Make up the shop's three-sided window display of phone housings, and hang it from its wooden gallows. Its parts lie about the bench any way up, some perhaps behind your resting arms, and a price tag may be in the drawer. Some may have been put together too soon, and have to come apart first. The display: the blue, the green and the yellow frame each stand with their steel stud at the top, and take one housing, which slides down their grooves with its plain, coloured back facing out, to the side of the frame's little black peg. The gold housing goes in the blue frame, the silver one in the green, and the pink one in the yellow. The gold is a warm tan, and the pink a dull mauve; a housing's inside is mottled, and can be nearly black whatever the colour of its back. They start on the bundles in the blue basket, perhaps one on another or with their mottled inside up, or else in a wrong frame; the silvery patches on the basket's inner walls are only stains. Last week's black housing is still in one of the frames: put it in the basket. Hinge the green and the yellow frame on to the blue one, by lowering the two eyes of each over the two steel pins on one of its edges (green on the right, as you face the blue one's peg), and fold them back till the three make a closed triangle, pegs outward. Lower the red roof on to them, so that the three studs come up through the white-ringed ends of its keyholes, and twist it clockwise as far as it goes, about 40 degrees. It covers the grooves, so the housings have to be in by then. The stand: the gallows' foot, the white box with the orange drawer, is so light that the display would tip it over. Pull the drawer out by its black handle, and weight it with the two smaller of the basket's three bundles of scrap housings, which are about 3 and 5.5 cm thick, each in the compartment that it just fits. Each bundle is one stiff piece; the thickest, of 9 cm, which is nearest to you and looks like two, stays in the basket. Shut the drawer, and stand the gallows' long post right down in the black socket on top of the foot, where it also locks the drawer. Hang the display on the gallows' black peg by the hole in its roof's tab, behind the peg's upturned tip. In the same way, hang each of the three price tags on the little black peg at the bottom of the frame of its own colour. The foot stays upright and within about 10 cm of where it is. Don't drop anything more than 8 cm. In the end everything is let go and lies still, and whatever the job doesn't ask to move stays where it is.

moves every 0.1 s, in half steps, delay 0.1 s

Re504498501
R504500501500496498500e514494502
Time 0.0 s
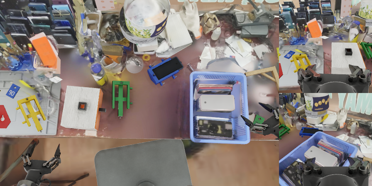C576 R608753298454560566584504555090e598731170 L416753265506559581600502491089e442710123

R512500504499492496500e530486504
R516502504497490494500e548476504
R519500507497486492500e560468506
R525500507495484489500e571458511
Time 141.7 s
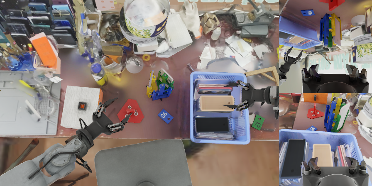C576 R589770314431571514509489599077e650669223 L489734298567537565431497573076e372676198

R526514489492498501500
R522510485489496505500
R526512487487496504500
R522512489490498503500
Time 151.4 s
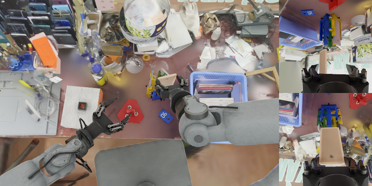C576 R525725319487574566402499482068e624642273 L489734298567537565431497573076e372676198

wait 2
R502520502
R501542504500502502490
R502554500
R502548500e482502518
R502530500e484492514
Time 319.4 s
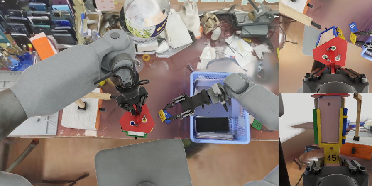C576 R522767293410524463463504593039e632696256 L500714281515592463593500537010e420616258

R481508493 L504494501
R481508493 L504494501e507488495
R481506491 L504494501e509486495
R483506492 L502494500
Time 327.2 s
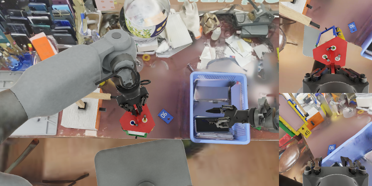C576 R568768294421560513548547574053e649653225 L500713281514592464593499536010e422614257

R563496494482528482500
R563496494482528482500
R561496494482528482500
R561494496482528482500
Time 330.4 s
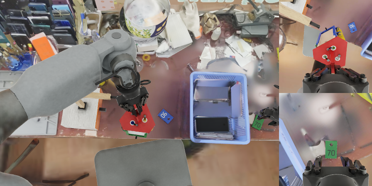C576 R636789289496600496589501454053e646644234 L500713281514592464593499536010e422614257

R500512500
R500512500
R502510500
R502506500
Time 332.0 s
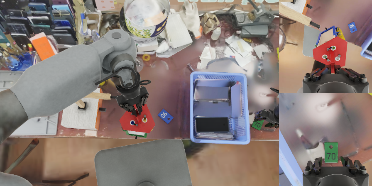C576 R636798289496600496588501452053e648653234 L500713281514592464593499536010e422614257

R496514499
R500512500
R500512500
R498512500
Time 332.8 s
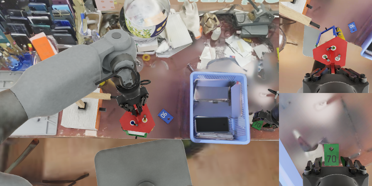C576 R636803289496600496587501451053e648658233 L500713281514592464593499536010e422614257

R500500498500500500493
R500500498500500500493
R500500498500500500486
R500500500500500500486
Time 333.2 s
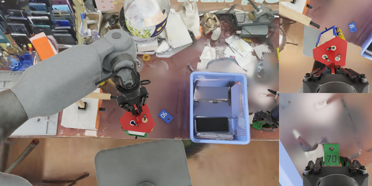C576 R636803289496600496587501451046e648659233 L500713281514592464593499536010e422614257

R500500500500500500486
R500500500500500500486
R500500498500500500493
R498500498500500500493
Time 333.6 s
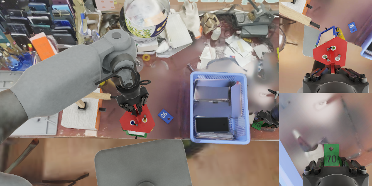C576 R636803289496600496587501451039e648659233 L500713281514592464593499536010e422614257

R498500500500500500493
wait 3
R500470498 L500500500500498500492
R500438500 L500500500500494500492
R506442503 L500498500
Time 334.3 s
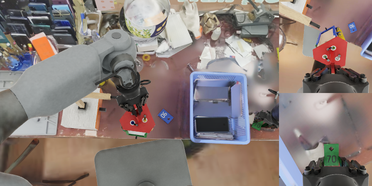C576 R635800288495600496587502450039e648656233 L500713281515592464593499536010e421614257

R508472503
R502494498
hold
hold
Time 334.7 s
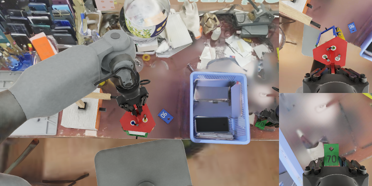C576 R636794289497600496587501451039e647649234 L500713281515592465593499538010e421614257

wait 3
R506498531511492507490 L500500502500496500492
R514498560521486513490 L500498502500494498492
R526498548515492506490 L500498500500494498492
R524498549517492508490 L502498500498490500492
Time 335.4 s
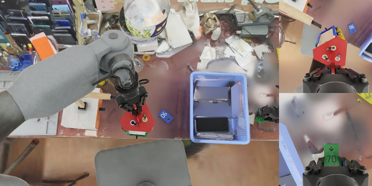C576 R637794296491599505590510457039e647649234 L500713282517592465591499541010e420613256

R518500561523486513490 L502498500498488500492
R524502546515490508490 L500498502500490500492e503484490
R522502547517492508490 L500496502500486500492e502480484
R518500563523488513490e504530501 L500494502500480500492
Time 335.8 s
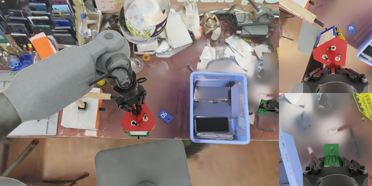C576 R640793306482597517592522467039e647651233 L501712282520592466587499548010e419612254

R522502547517490508490 L500496500500486500492
R522504547517490508490 L500496502500482500492
R518502561521488513490 L502494502500472500492
R518502551517494510490 L500494502500480500492
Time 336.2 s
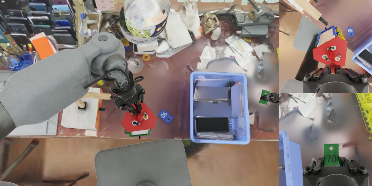C576 R643793318472592528592534480039e648658233 L501711283525592469579499561010e418610251

R510498550519492511490 L500494502500480500492
R505490557524484515490 L501494504498470500492
R499478554526482517490 L500490502498466500492
R486470543526482519490 L500490502500466500492
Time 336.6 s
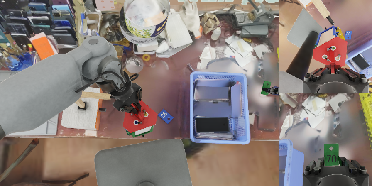C576 R645791328460584537590544496039e649668231 L502709284531591474565499576010e415608247

R469460520524482517490 L500492502500468498492
R459454505522482517490 L500492502500470498492
R471470490511486509490 L498496500500480500492
R474472483507488507490 L500494500500484500492
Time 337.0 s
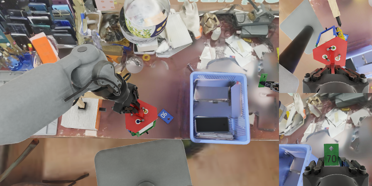C576 R638782332445571544583554516039e649671231 L502708285537591482546499589010e411606241

R456458480511484511490 L502494502498478500492
R457458476511482509490 L500494502500478500492
R457460476511482509490 L500494502500478500492
R455458476511482511490 L500494500500478500492
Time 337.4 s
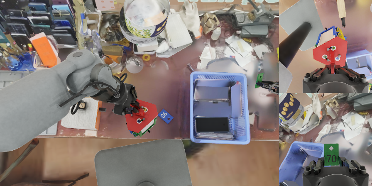C576 R629773329435562543575558531039e649666232 L502706285539591487532500595010e409605238

R456460478509484511490 L500494502500480500492
R456458478511484509490 L500494502500478498492
R452454478513482512490 L502494502500476498492
R457458476511482511490 L500494500498478500492
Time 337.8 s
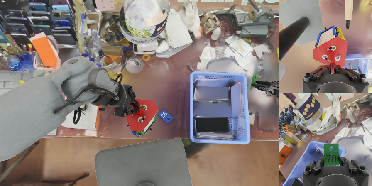C576 R619763326424552540565561545039e649661233 L502705286541591494515500599010e407604234

R456458480511484509490 L500494502500480500492
R452454480513484512490 L501492504500478500492
R454456480511482511490e501496496 L502492502500478500492
R452462480511482511490 L502492502500478500492
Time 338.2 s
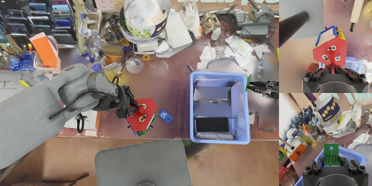C576 R609754321416542533554561558039e648657233 L502704287542591500497501600010e405603231

R444456485517482512490 L502492502500478498492
R446464483515484512490 L504492502502480498492e522468473
R444474479515486510490 L504492502502480500492e532456470
R436480478517484510490 L498494504502478502492
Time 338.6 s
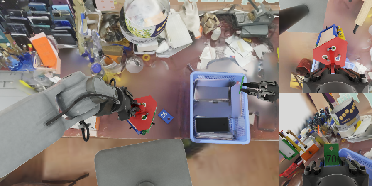C576 R598746318409532527541558571039e648658233 L502702288542590507480501598010e406600226

R437484476515484510490 L498496504500478500492
R436492478517486510490 L500494502500480500492e532466474
R431498475517486510490 L499492504500478500492e544458469
R427502474517486510490 L497494506502478502492
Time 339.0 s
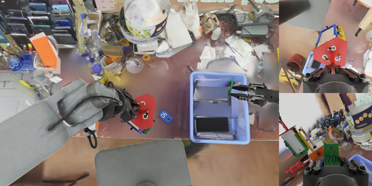C576 R586744312405523520529551581039e649660232 L502701288541590513464502593010e411595222

R455502488509492507490 L498498504502488500492
R455502488511492506490 L500498502500492500492e533474482
R442506482517490506490 L501496504500486500492e545468478
R429506475517488510490 L497494506502484502492
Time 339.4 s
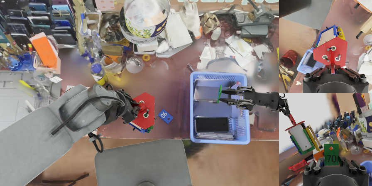C576 R575745308403518514521543588039e649666232 L502701289539590518454503589010e416590218

R454504484509492507490 L497496506502490500492
R453502488511492507490 L499498504500492500492
R442504484517490506490 L501498504500490500492e534480484
R426504476519488509490e493540505 L499496504502490502492e539478481
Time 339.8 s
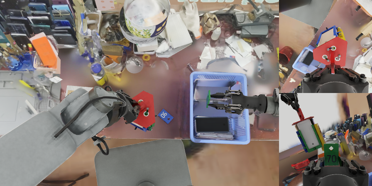C576 R565746304401512508512535593039e648672231 L502700289538590521446503584010e420587215

R451500486511492507490 L498496504502494502492
R453502486509492507490 L499498504
R442506480515490506490 L499498504500496500492
R428508477517488508490 L499498506502494500492
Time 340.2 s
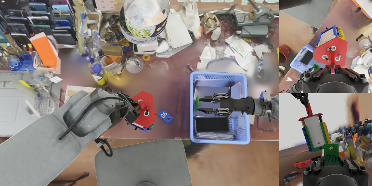C576 R554747300400508502504525597039e647679232 L502699289536591522443503582010e424584212

R451502486511492507490 L499498506
R451502488511492507490
R442506480515490508490 L501498504e513494496
R428504477517488510490 Le513494496
